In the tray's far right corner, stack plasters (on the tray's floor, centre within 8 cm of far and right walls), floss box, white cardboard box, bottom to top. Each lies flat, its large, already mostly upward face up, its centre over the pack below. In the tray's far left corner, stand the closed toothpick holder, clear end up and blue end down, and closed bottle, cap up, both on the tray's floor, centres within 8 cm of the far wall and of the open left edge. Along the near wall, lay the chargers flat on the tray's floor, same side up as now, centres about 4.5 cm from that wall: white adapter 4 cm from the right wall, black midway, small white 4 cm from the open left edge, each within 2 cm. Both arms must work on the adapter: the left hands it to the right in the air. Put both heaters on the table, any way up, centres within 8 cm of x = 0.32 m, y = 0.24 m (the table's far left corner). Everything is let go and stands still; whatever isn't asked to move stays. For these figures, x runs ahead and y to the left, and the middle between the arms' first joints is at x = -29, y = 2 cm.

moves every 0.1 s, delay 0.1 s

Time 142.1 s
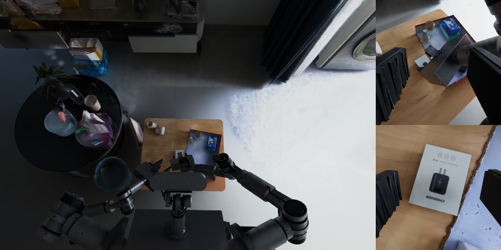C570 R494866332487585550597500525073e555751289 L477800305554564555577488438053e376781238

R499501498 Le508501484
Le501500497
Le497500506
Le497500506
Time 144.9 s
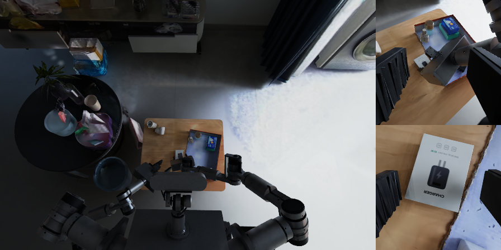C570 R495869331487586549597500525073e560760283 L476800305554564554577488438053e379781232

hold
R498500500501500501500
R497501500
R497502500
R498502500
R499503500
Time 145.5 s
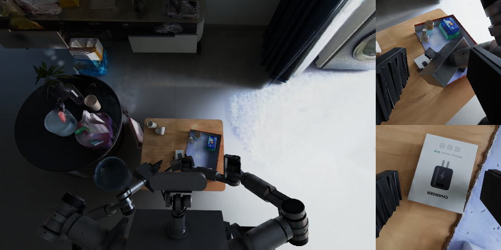C570 R494869331486586549597501525073e559760282 L476800305554564554577488438053e379781232

R500504500
R500503500
R500503500
R500504500
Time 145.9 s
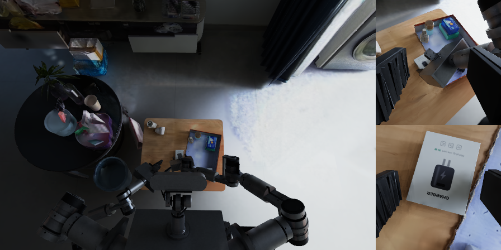C570 R493870331486586549597501525073e557759281 L476800305554564554577488438053e379781232

R500504500
R500503499
R500503499
R500504500
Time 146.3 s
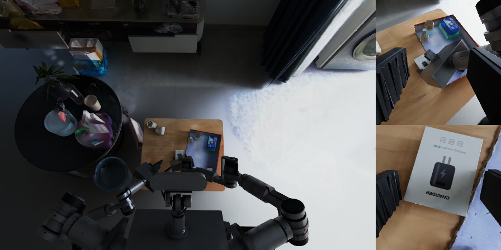C570 R494872331486586549597501525073e555759280 L476800305554564554577488438053e379781232

R499503500
R500503500e499502496
R500503499e499502496
R501505498
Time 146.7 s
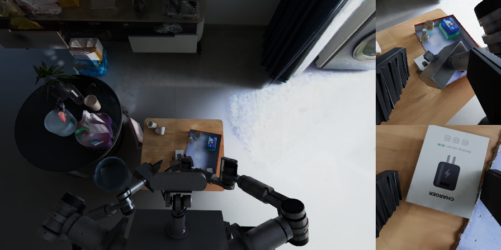C570 R493873331486586549597501525073e553758278 L476800305554564554577488438053e379781232

R500504500
R499502500
Re501501499
Re504503501
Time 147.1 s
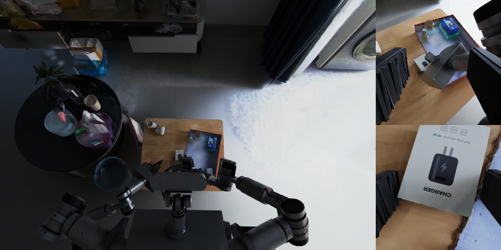C570 R493875331486586549597501525073e549757276 L476800305554564554577488438053e379781232

hold
hold
hold
hold
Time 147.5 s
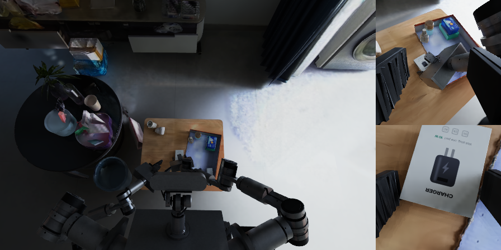C570 R493875331486586549597501525073e549757276 L476800305554564554577488438053e379781232

hold
R500500500500500500460
R500500500500500500460
R500500500500500500460
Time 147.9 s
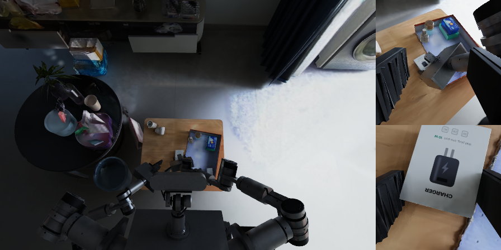C570 R493875331486586549597501525063e549757276 L476800305554564554577488438053e379781232

R500500500500500500460
R500500500500500500460
R500492500
R500483500
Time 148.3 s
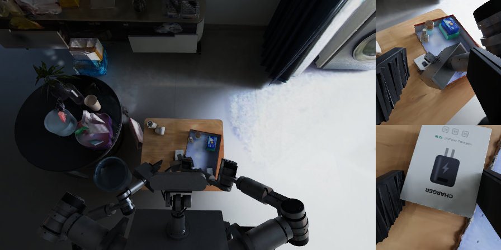C570 R493874331486586549597501525062e551758277 L476800305554564554577488438053e379781232

R501471499
R501460500
R500456501
R500456502
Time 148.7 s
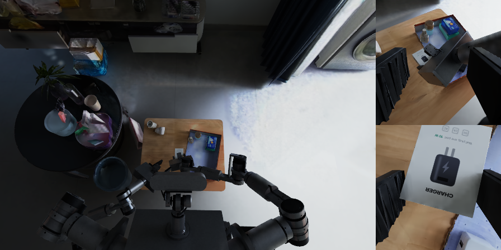C570 R493860330486586549597501525062e566762285 L476800305554564554577488438053e379781232

R499461502
R499466502
R500482501
R500495501
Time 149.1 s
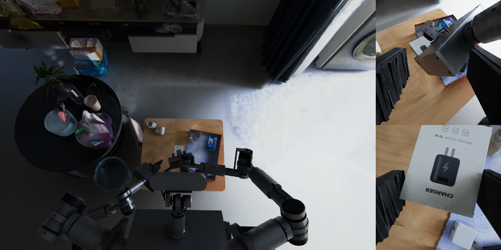C570 R493845331486586549597502525062e572760291 L476800305554564554577488438053e379781232

hold
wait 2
R509503508e508498506
R534509526502502501490e528493519
R569514543503505501490e552484532
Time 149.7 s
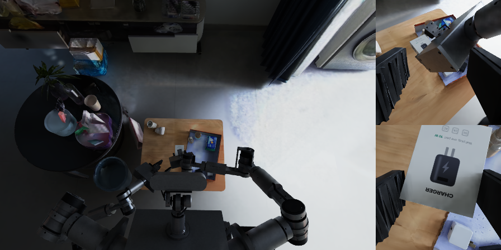C570 R496846333485586549597502525062e576758294 L476800305554564554577488438053e379781232

R598517549501507499490e568474537
R612516544499509498490e572468531
R603511530498510499490e563469521
R571506516498507499490e541478511
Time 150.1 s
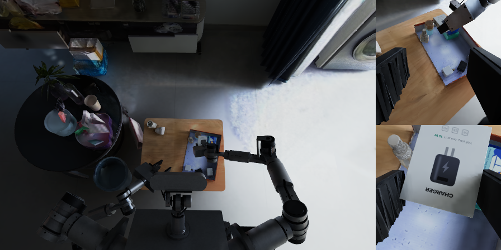C570 R536852350491586551599502514062e600749305 L476800305554564554577488438053e379781232

R529501506e516490504
R506500501
hold
hold
